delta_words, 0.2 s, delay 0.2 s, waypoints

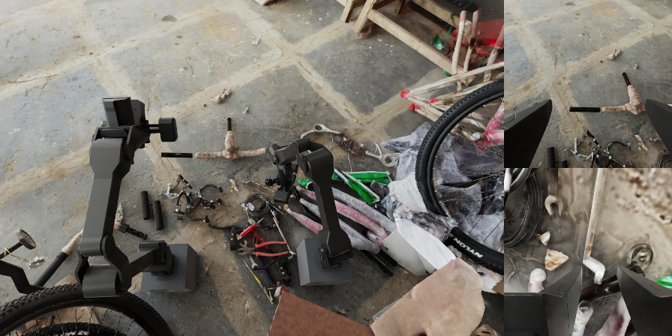R 162 1073 442, 18 97 -17, 32 10 94, 32. L -295 633 469, -4 63 77, 100 1 5, 86. Camera 1119, 1 89 46, 100 -1 0

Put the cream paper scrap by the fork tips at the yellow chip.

R left 12 down 6 near 50 cw 38 tipright 9 close 1 L right 0
